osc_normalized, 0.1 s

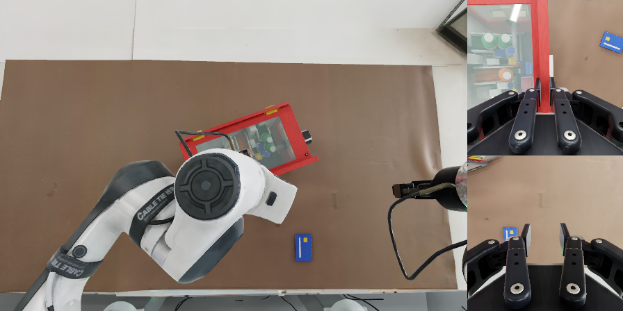R 456 -364 338, -1 1 -100, 6 -100 -1, 37. L 479 -46 295, 6 -26 -96, -95 -32 3, 13. Camera 451 20 890, 14 -2 -99, 0 -100 2

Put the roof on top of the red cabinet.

[0.000, 0.000, 0.000, 0.000, 0.000, 0.000, 0.17, -0.004, -0.001, 0.033, -0.008, 0.006, -0.006, 0.99]
